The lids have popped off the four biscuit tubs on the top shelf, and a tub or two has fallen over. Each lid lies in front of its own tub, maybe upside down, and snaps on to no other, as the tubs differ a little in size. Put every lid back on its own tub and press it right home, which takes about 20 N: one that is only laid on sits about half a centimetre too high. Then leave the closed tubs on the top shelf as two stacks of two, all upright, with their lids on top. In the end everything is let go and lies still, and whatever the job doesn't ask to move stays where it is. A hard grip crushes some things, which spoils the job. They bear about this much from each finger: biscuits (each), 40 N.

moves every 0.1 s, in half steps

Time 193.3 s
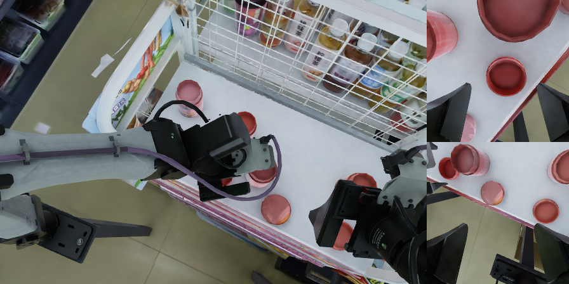C574 R552634258484580557596525492086 L505672285549587506510501401087

R504496502
hold
hold
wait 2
L504512499500498497500
L512526499501500494500
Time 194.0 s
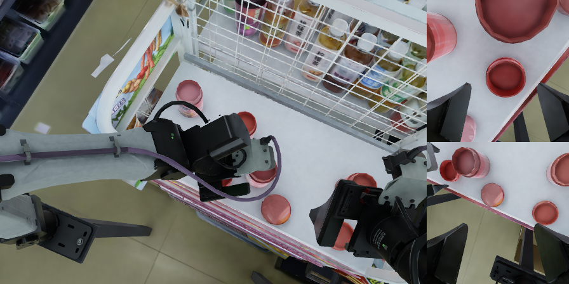C574 R552634259484580558596525492086 L505673285550587505510501400087

L506538498
L503540498499500498500
L502528499
L502518499499498498500
L502508499
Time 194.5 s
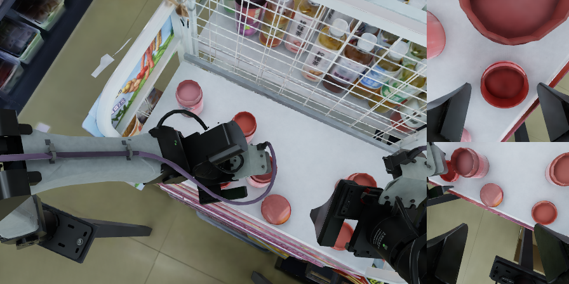C574 R552634259485580558597525492086 L504680284549587505509500400087

L503504500
hold
hold
hold
L502500499500498500493
L500500500500498500493
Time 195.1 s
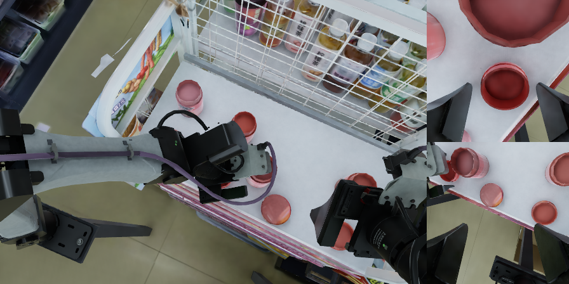C574 R552634259485580558597525492086 L505680284550587505509500400083

hold
hold
hold
hold
hold
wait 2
